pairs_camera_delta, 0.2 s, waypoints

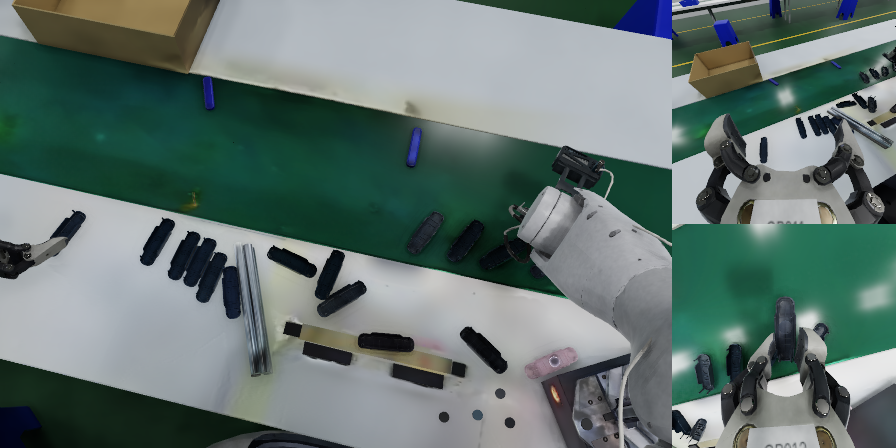R 347 6 997, 24 -2 97, 85 49 -20, 27. L -397 -21 794, 57 -62 54, 81 55 -22, 126. Camera 975, 0 -38 -92

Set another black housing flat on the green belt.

R: position x=+12 y=-16 z=+20 rotation rx=+0.0 ry=-1.6 rz=-5.5 grip=-15
